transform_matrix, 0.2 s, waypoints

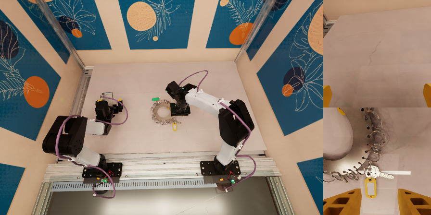R 282 -103 77, 8 4 -100, 1 -100 -4, 36. L 385 300 78, 92 10 -37, 7 -99 -11, 93. Camera -114 -10 849, 50 0 -87, -2 -100 -1
right matrix: 0.997 0.013 0.080 0.282 0.011 -0.999 0.037 -0.103 0.081 -0.036 -0.996 0.077; gripper: 0.036
left matrix: 0.379 0.070 0.923 0.385 -0.072 -0.992 0.105 0.300 0.923 -0.106 -0.371 0.078; gripper: 0.093

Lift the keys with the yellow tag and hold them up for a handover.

right matrix: 0.995 0.001 -0.100 0.259 0.002 -1.000 0.004 -0.096 -0.100 -0.004 -0.995 0.071; gripper: 0.035
